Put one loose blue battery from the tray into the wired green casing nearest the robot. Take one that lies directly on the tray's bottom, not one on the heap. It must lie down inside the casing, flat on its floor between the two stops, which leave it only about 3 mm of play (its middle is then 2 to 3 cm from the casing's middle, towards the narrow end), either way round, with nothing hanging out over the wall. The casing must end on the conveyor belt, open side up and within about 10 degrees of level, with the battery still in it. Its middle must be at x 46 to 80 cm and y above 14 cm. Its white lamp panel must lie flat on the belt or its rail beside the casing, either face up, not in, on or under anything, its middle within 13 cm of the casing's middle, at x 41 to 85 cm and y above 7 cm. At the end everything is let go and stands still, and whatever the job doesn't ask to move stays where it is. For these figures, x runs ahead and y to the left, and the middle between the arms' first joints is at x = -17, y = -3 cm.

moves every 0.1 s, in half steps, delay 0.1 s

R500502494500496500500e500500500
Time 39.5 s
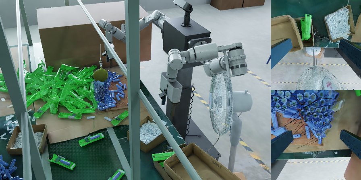C534 R450782754497600500469499595094e485743796 L544734543497600500464499593094e612640531

R499506478496484501500e499498497
R499512455493468502500e498498495
R502518433489456500500e496494492
R507522413485446499500e495492490
R514526401483438500500e493490489
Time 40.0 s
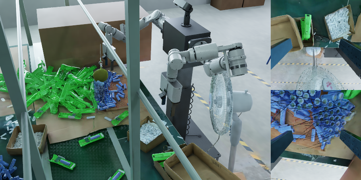C534 R450785743497600493445504583094e484742795 L544734543497600500464499593094e612640531

R523530392480432503500e493490489
R532530386478430503500e493488489
R541530385478430503500e490486486
R546528389475432504500e491486488
R547528398473438505500e493486491
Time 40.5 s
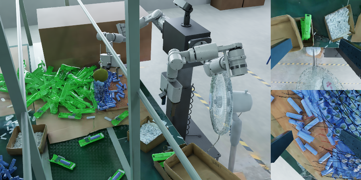C534 R458793714505596474406514532094e482738791 L544734543497600500464499593094e612640531

R545528410475444506500e492484493
R541528421476450508500e491482490
R533524431478458509500e490484492
R526522445482464509500e493484491
R518518455484470509500e492486493
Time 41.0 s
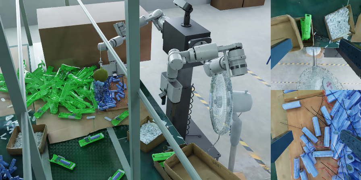C534 R467800692515590458402508483094e480734789 L544734543497600500464499593094e612640531

R511516468487478508500e494488498
R507512479491486507500e496490499
R504506489494492504500e498494499
R502500494e498498499
hold
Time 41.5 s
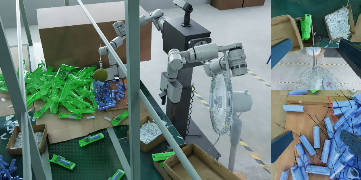C534 R469804686516587453405500468094e479732788 L544734543497600500464499593094e612640531

hold
hold
hold
R503506499500498500460
R503512499500498500460
R503518499500500500460
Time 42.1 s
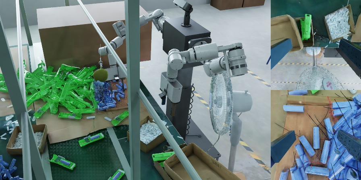C534 R469804686516587453406500467077e479732788 L544734543497600500464499593094e612640531

R501520498500500500460
R501524498500500500471
R501526498500500500484
R503526499500500500494
R503526499
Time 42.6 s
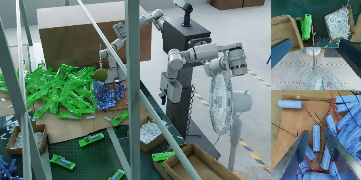C534 R470810685516586453406500467030e480735787 L544734543497600500464499593094e612640531

R502524501
R500522500
R500520500
R503516499
R500512500
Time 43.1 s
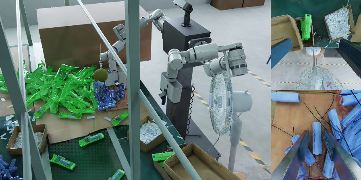C534 R470816685516586453406500467028e481738786 L544734543497600500464499593094e612640531

R500510500
R500506500
hold
R500500500500500500472
R500500500500500500472
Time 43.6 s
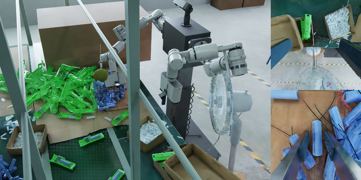C534 R470817685517587453406500467023e482738786 L544734543497600500464499593094e612640531

R500500500500500500483
R500500500500500500483
R500500500500500500483
R500488500
R500476500
R500472500
R500472500
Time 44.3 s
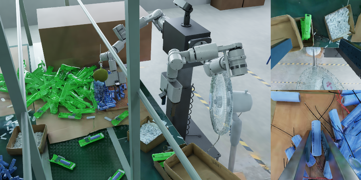C534 R470815685517587453406500467018e481737786 L544734543497600500464499593094e612640531

R500472500
R500470500
R500470500
R498472499
R498472499
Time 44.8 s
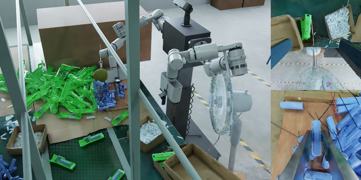C534 R470807685517587453406500467018e479734787 L544734543497600500464499593094e612640531

R500470500
R500482500
R500496500
hold
hold
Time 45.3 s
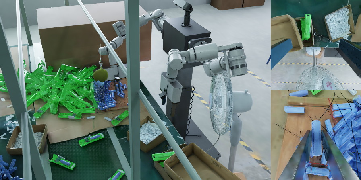C534 R470803685516587453406500467018e478732787 L544734543497600500464499593094e612640531

hold
R499500496502500501490e498500493
R502504488504506499490e498500482
R507508475507512498490e500504470
R506512464509518499490e501506456
R510512455511522500490e502506446
R510510448511524500490e503504437
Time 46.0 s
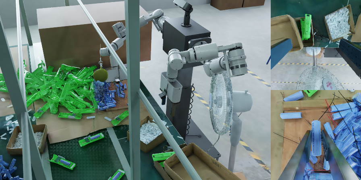C534 R471805679512589456402503478018e478732780 L544734543497600500464499593094e612640531

R512506443508528501490e506502434
R511504440508528501490e509502433
R510500442508526503490e511500434
R510496446505526504490e512498443
R510494455501522503490e510498453
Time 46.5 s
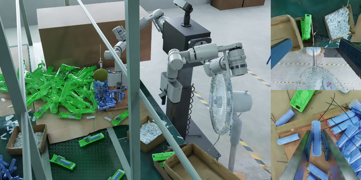C534 R474806665501592462400503505018e480733764 L544734543497600500464499593094e612640531

R506496466499516502490e510500465
R503496480499510502490e505500479
R501498492e501498490
hold
hold
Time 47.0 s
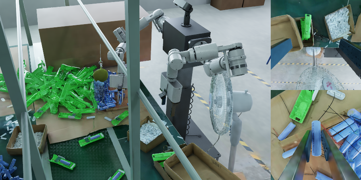C534 R475805659496592462401502516018e482733757 L544734543497600500464499593094e612640531

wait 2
R500504494502502501490e503500492
R502510477501512503490e511504476
R504516459499524504490e521510459
R505520443496530505490e530512445
R509520431494534506490e539512433
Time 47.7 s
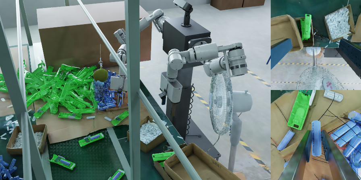C534 R474807653489592463404500529018e485734751 L544734543497600500464499593094e612640531

R514514424491536507490e544512429
R518506424489534507490e547508432
R520500433487530506490e544506441
R519496447490522505490e537502456
R514496467494512504490e523500472
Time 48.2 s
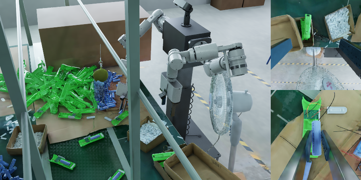C534 R478810635472588461418500558018e495736735 L544734543497600500464499593094e612640531

R505498485e510500489
hold
hold
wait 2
R499506502497500503490e500514513
R498518506489498507490e504538531
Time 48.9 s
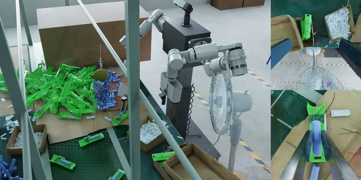C534 R479810632469586460420500560018e498737732 L544734543497600500464499593094e612640531

R499520508488498509490e506544538
R499512508494500504490e504522518
hold
hold
hold
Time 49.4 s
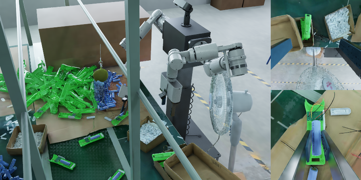C534 R479813633466583455420500560017e499742737 L544734543497600500464499593094e612640531

hold
R501504498503500499490
R501506496505500498490
R501508496
R501510498503500499490
R500510500
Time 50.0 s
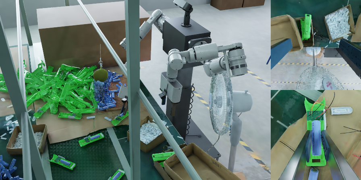C534 R479814633467584457420499560017e499742735 L544734543497600500464499593094e612640531

R501506498
R500504500
hold
R500502500500500500514
R500502500500500500506
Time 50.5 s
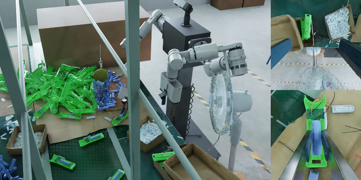C534 R479815633467584457420499560019e500742735 L544734543497600500464499593094e612640531

hold
hold
hold
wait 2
R500488500
R500476500
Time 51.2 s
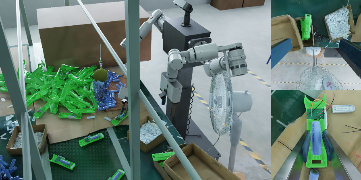C534 R479815633467584457420499560023e500742735 L544734543497600500464499593094e612640531

R500470500500500500540
R500470500500500500540
R500472500500500500536
R500472500500500500523
R500472500500500500509
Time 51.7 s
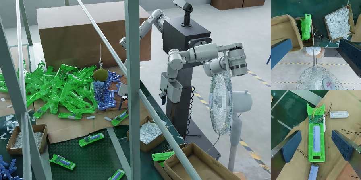C534 R479808633467584457420499559065e498739735 L544734543497600500464499593094e612640531

R498472499
R497472501
R500470500
R500484500
R500496500
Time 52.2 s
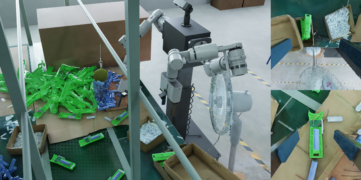C534 R479801633467584457420499559070e496736734 L544734543497600500464499593094e612640531

hold
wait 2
R494498511501502496500e496502505
R478496539505510491500e489504519
R456492576509518486500e479508535
R440486610514524479500e471510551
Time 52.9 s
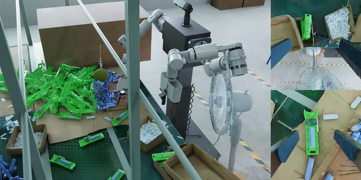C534 R476800638469587461423501564070e494737737 L544734543497600500464499593094e612640531

R431478637515528476500e467508565
R431466654515530476500e463508574
R435456666515528476500e466506579
R443450669512526477500e468502580
R454448660510522482500e473500577
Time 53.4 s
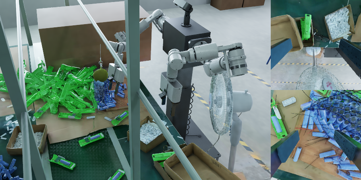C534 R460791676482596479442506581070e486738754 L544734543497600500464499593094e612640531

R465450640509518486500e479498567
R478460609506512489500e486496552
R487476566504506495500e491498533
R495492526e498500512
R499498504
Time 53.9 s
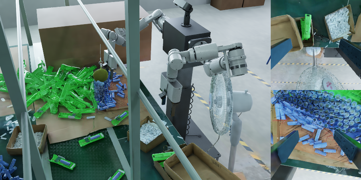C534 R453781704489599487453506588070e481738768 L544734543497600500464499593094e612640531

hold
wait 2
R501504492e503502499
R504512472497498503500e505504493
R507524443493494508500e507506486
R512534417492492512500e508504477
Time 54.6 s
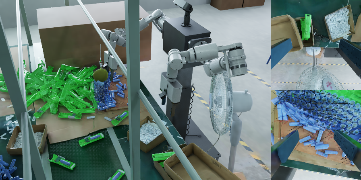C534 R453782700488598485451507587070e482738766 L544734543497600500464499593094e612640531

R521542397490490516500e511504470
R531546384488486517500e512504466
R540548376483482517500e515504465
R551548374481480517500e515504465
R563546376482478515500e515500463
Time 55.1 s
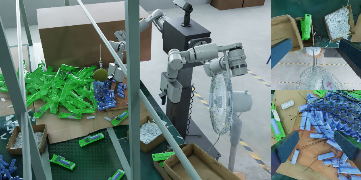C534 R461794671476593471440509579070e485739759 L544734543497600500464499593094e612640531

R571540383482476515500e513498462
R575534397481476512500e513498469
R573528413481478510500e511498474
R564524433485482507500e510498478
R551516452490484505500e509498482
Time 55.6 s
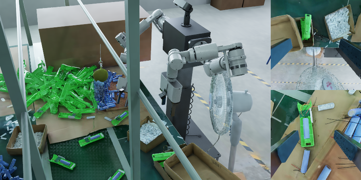C534 R479804644474583451424514564070e488739751 L544734543497600500464499593094e612640531

R531510473495490502500e504498489
R512504489e502498494
hold
hold
hold
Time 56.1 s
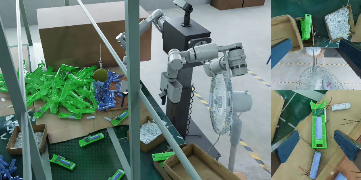C534 R485806639476581447420515559070e489739748 L544734543497600500464499593094e612640531

hold
R498506499500502500488
R498512499498502499488
R499518497498500499494
R498522499
R500522500
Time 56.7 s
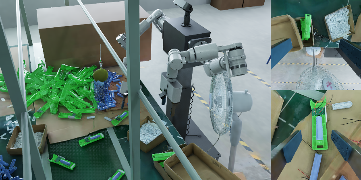C534 R484808638476581446421516559058e490740748 L544734543497600500464499593094e612640531

R500522500
R500518500
R500514500
R503514499
R502516501
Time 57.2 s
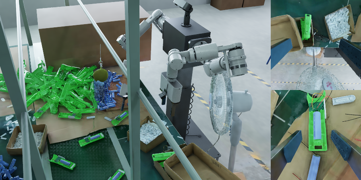C534 R484813639476581446421516559058e491742749 L544734543497600500464499593094e612640531

R500510500
R500508500
R500510500
R500510500
R500506500
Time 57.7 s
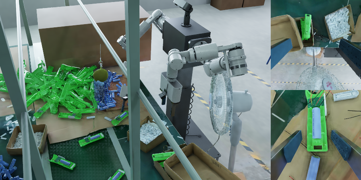C534 R484816639476581446421516559058e492743749 L544734543497600500464499593094e612640531

R500506500
R500508500
R500506500
hold
R500502500
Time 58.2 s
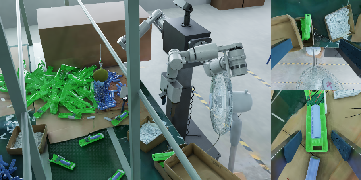C534 R484818639476581446421516559058e493744749 L544734543497600500464499593094e612640531

R500502500500500500460
R500502500500500500460
R500500500500500500460
R500500500500500500460
R500500500500500500460
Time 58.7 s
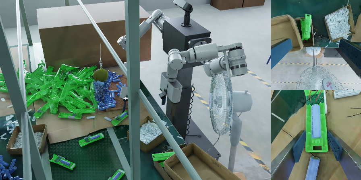C534 R484818639476581446421516559041e493744749 L544734543497600500464499593094e612640531

R500500500500500500460
R500494500
R500486500
R500484500
R500484500
R500490500
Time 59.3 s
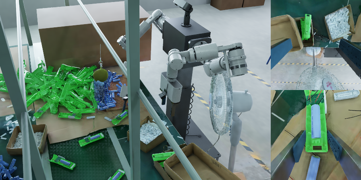C534 R484816639476581447421515559041e492743749 L544734543497600500464499593094e612640531

hold
hold
hold
R497498490498510499490
R495498479496520499490
R495498473496524499490
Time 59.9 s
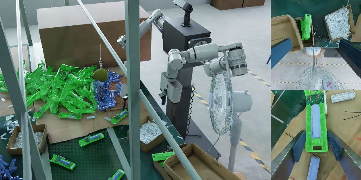C534 R483815638473581447424516563041e493743747 L544734543497600500464499593094e612640531

R495498473497524497490
R498498476498520499490
R496500475498520499490
R495502473496524499490
R496502475497522497490
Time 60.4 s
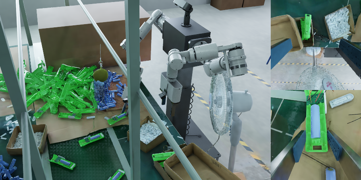C534 R482815631463580452440519577041e501744737 L544734543497600500464499593094e612640531

R498504476499520497490
R496506475496522499490
R500504481496514499490
R500506487498510499490
R498510489500510500490
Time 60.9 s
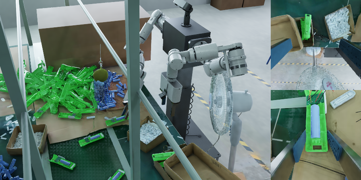C534 R481816626457579457454522586041e509744728 L544734543497600500464499593094e612640531

R499508491
R501504496e513510498
R500502500500500500514e509510503
R500502500498502499513
R500500500500500500510
